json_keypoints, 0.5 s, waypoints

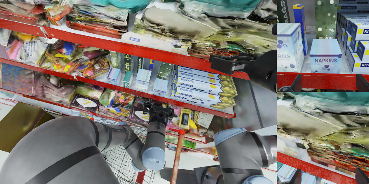R 372 -307 412, 84 0 -54, 2 -100 2, 88. L 403 -184 75, 89 -31 -35, -33 -95 0, 87. Camera 130 -12 655, 50 -10 -86, -11 -99 5
{"right": {"points": [270.6, -307.1, 475.9, 371.1, -253.1, 410.5, 372.8, -360.6, 412.7]}, "left": {"points": [296.7, -146.7, 116.7, 385.5, -234.2, 75.2, 420.5, -132.9, 75.0]}}

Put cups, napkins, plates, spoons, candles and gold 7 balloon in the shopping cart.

{"left": {"points": [374.1, -169.9, 98.1, 463.2, -257.0, 56.3, 497.7, -155.4, 55.8]}}
